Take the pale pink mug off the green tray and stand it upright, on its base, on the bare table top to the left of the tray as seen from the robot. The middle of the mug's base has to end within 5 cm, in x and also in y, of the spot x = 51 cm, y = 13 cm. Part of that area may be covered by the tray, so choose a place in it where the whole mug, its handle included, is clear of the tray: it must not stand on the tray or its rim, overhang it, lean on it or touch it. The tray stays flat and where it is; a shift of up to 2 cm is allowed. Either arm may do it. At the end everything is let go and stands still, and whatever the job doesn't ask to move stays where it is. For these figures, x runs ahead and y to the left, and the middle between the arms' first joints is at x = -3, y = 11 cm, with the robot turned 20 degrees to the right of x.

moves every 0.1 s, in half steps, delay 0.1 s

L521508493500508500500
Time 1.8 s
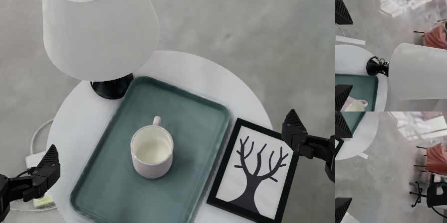C565 R562664330497559581600498506108e569656209 L438666317516557581598501480108e408652190

L544516488497514501500
L560528483495520502500
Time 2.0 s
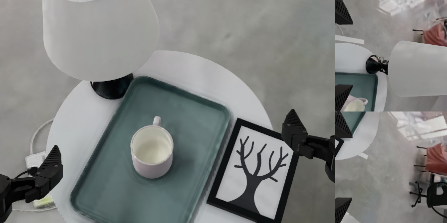C565 R562664330497559581600498506108e569656209 L441666316519557580597502476108e406652190

L567530487495522502500e455488518
L564530487496522500500e457490523
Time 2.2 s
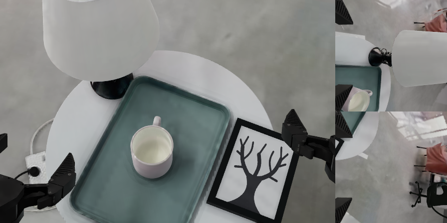C565 R562664330497559581600498506108e569656209 L447669315524558578595502469108e403651191

L562532493496520500500
L565536495495522502500
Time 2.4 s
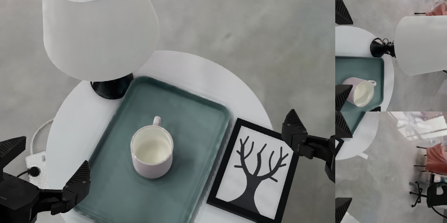C565 R562664330497559581600498506108e569656209 L453672314530559575593501462108e399650194

L564532496497522501500
L563532500497520501500
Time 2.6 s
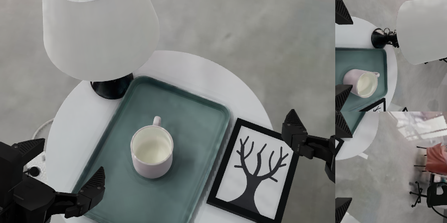C565 R562664330497559581600498506108e569656209 L460675313535561571589501455108e397650197

L563536500495522502500
L557532502496520500500
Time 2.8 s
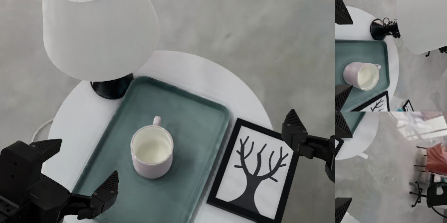C565 R562664330497559581600498506108e569656209 L466679313540562568586501449108e396650202

L534520504497512501500
L530518504499510502500
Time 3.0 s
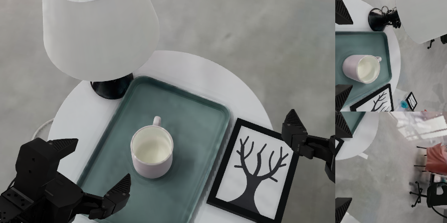C565 R562664330497559581600498506108e569656209 L471682313544563564583500444108e395651206

L530518504500510500500
L529518501498510499500
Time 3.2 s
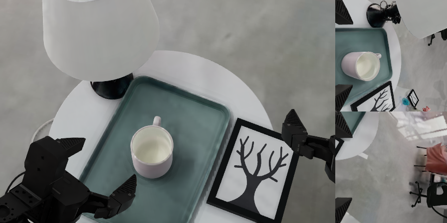C565 R562664330497559581600498506108e569656209 L473683314545563563581501442108e395651208

L521514502497508501500
L519510503499508502500
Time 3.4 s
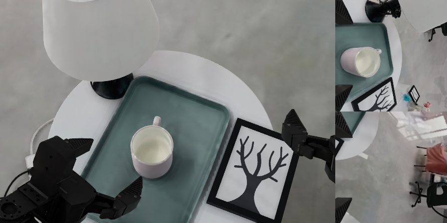C565 R562664330497559581600498506108e569656209 L476685314547563561579500439108e395652210

L515510501499506502500
L513510502500504500500
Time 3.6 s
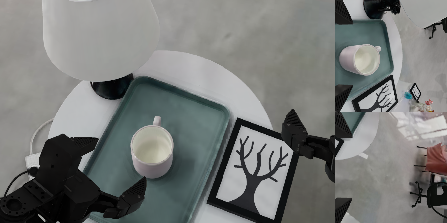C565 R562664330497559581600498506108e569656209 L478686314549564559577500436108e395652212

L514508503500504500500
L513510500497506501500
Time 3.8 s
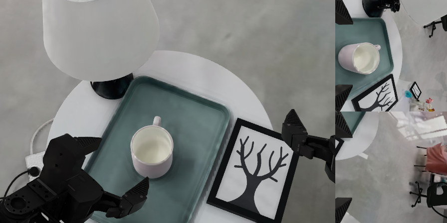C565 R562664330497559581600498506108e569656209 L479687314550564559576500436108e395652213

L511506501
L506504501
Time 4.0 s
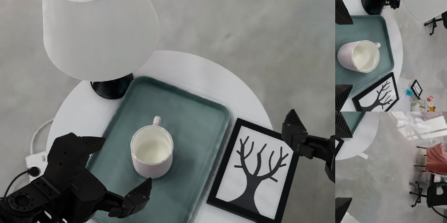C565 R562664330497559581600498506108e569656209 L481687315550564558575500434108e395652215

L504502500
hold
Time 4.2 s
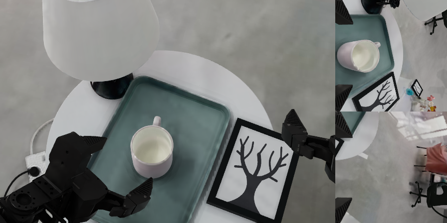C565 R562664330497559581600498506108e569656209 L481688315551565557575500434108e395652215

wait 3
L514516512
L526532524
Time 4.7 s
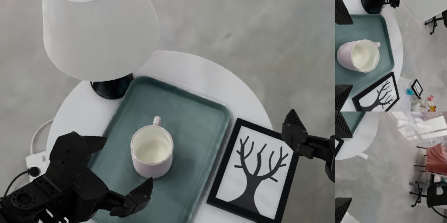C565 R562664330497559581600498506108e569656209 L482688315551565557575500434108e396653216

L534544535
L537548538
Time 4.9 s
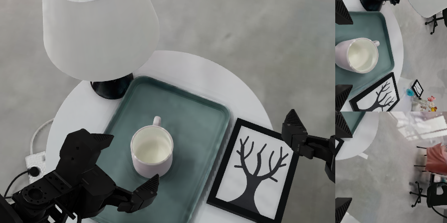C565 R562664330497559581600498506108e569656209 L484692318551565557575500434108e398654219

L534542535
L527532527
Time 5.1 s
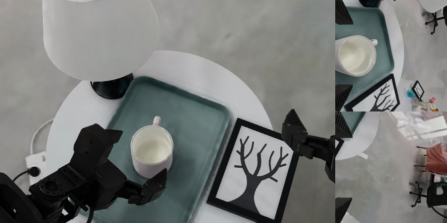C565 R562664330497559581600498506108e569656209 L488697322551565557575500434108e401655222

L521524521
L513514511500502500460
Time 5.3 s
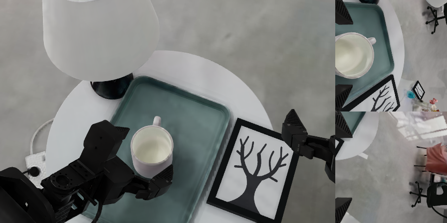C565 R562664330497559581600498506108e569656209 L490699324551565557575500434108e403656224

L504504504500502500460
L499500502502500501460
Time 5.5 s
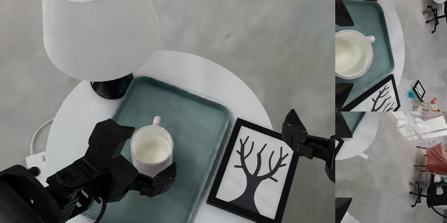C565 R562664330497559581600498506108e569656209 L492701326551565557575499433096e404657225

L499500502502500501460
L500500500500500500460
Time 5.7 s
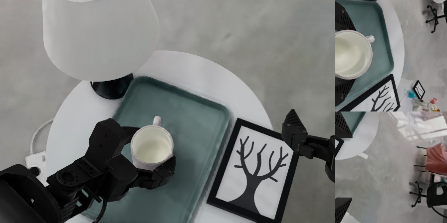C565 R562664330497559581600498506108e569656209 L492701326551565557575500433083e404657226

L498500499500500500460
L498500499500500500460
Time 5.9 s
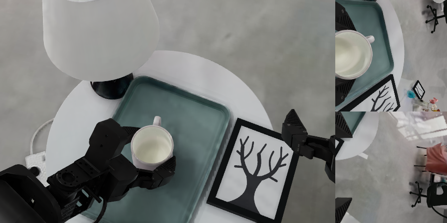C565 R562664330497559581600498506108e569656209 L492701326551564557575500433083e404657226

L497482501
L500462500
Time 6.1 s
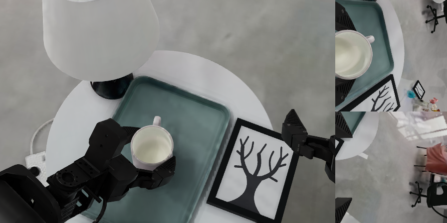C565 R562664330497559581600498506108e569656209 L492701325551565556574500433083e404657226

L496428509
L490404515
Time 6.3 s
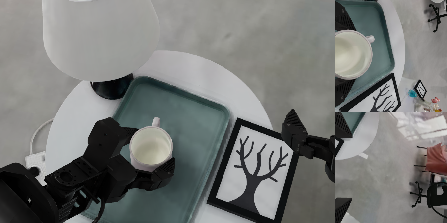C565 R562664330497559581600498506108e569656209 L491698324551566555574499433083e404656226

L494430517506498496490
L500468513505498498490
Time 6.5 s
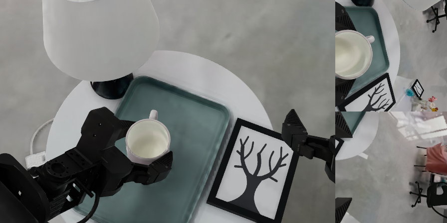C565 R562664330497559581600498506108e569656209 L490690325551566556574499433083e404656228

L501494503
L503492504
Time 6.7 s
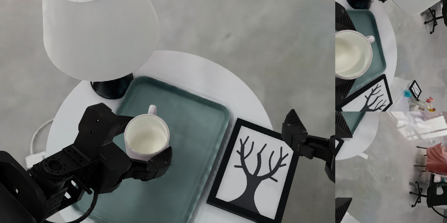C565 R562664330497559581600498506108e569656209 L490688326550565556575500434083e404656228

L503492504
L503492504
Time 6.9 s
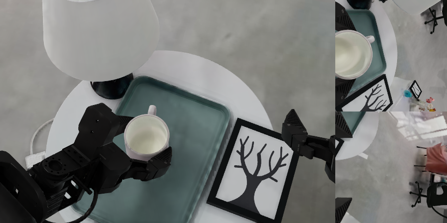C565 R562664330497559581600498506108e569656209 L490688326550565557575500434083e404656228

L504494502
L501496503
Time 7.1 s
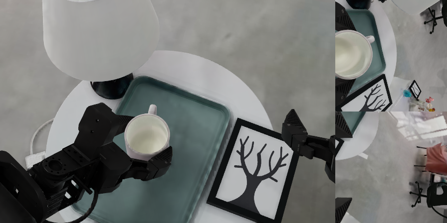C565 R562664330497559581600498506108e569656209 L490688326551565557575500434083e404656228

L501496503
hold
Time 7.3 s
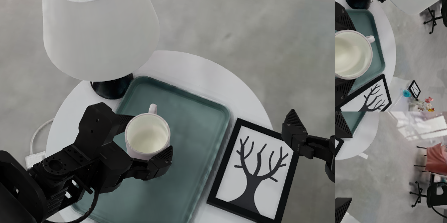C565 R562664330497559581600498506108e569656209 L490688326551565557575500434083e404656228

hold
hold
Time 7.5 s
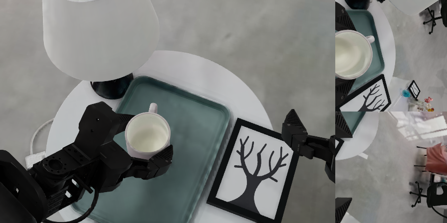C565 R562664330497559581600498506108e569656209 L490687326551565557575500434083e404656229

hold
L478498509
L457496519
L436498530
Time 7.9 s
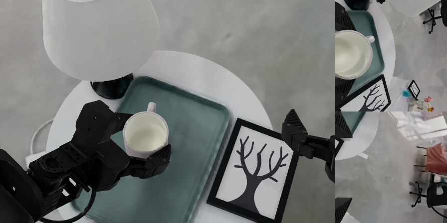C565 R562664330497559581600498506108e569656209 L488687327551564557574500433083e403656229

L431502530
L429502529
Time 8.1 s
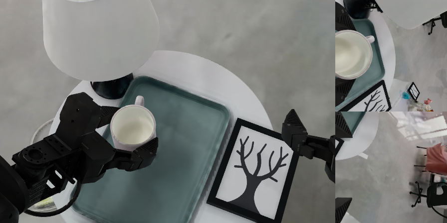C565 R562664330497559581600498506108e569656209 L482686331551564557574500433083e399654229

L430504528
L429508529
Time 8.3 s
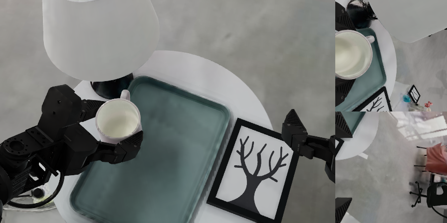C565 R562664330497559581600498506108e569656209 L477686333551564557575500433083e396652230

L429510529
L432514529
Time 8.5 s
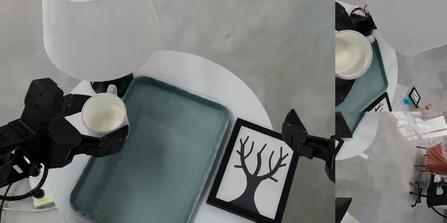C565 R562664330497559581600498506108e569656209 L468686337551564557574500433083e392650230

L432518529
L430520528
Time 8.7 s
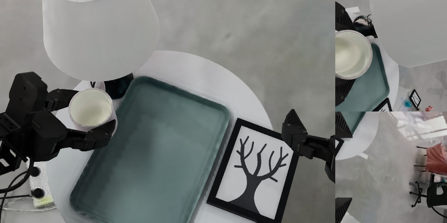C565 R562664330497559581600498506108e569656209 L462687340551564557574500433083e389648230

L445532521
L459542515
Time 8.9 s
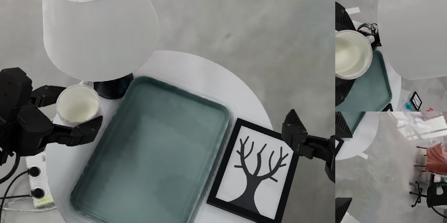C565 R562664330497559581600498506108e569656209 L457689342551564557574500433083e387646230

L472544506
L479536503
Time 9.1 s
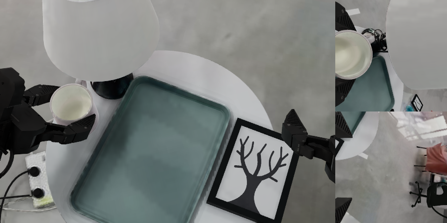C565 R562664330497559581600498506108e569656209 L452693344551564558575500434083e386646230

L483528503
L487520500
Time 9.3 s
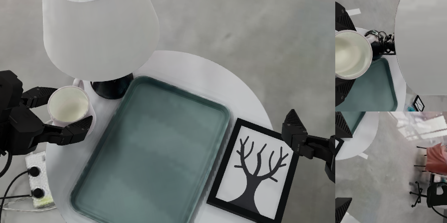C565 R562664330497559581600498506108e569656209 L451696345551564558575500434083e386646230

L492518498
L496518498
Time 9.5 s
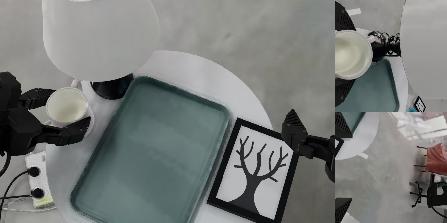C565 R562664330497559581600498506108e569656209 L450697345551564558575500434083e386646230

L499522497
L500520496
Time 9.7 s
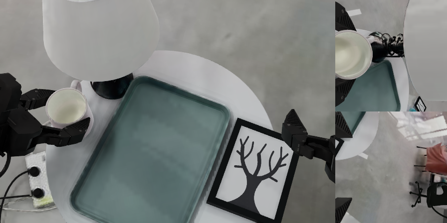C565 R562664330497559581600498506108e569656209 L449699345550564558575500434083e386646230

L499518497
L499516497
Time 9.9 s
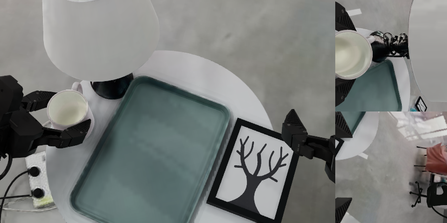C565 R562664330497559581600498506108e569656209 L449700345550564558575500434083e387646230

L502512496
L501504498
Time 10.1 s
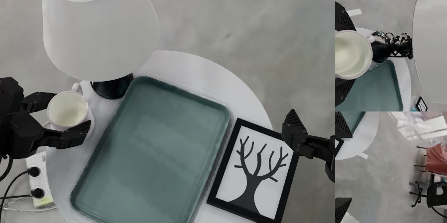C565 R562664330497559581600498506108e569656209 L449702345550564558575500434083e387646230

hold
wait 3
L501502498498500499525
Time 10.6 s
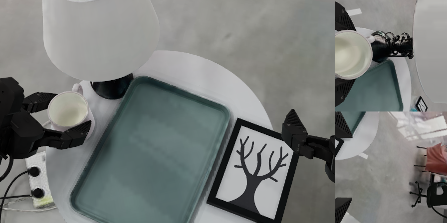C565 R562664330497559581600498506108e569656209 L449702345551564557575500434083e387646230

L501502498498500499525
L499502497500500500523
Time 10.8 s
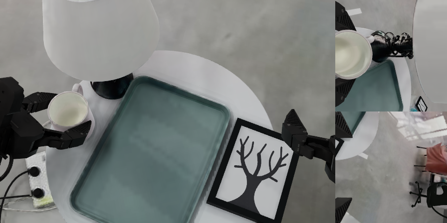C565 R562664330497559581600498506108e569656209 L449702345551564557575500434089e387646230

L499504497500500500512
L498504499
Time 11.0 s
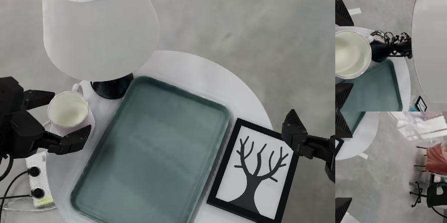C565 R562664330497559581600498506108e569656209 L449701345551564557575500434106e387646230

hold
hold
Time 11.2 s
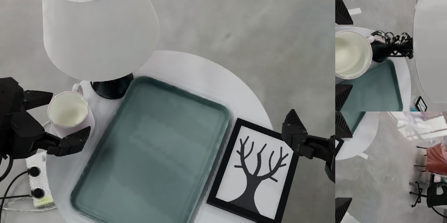C565 R562664330497559581600498506108e569656209 L449702345551564557575500434108e387646230

hold
L490486488
L480472477
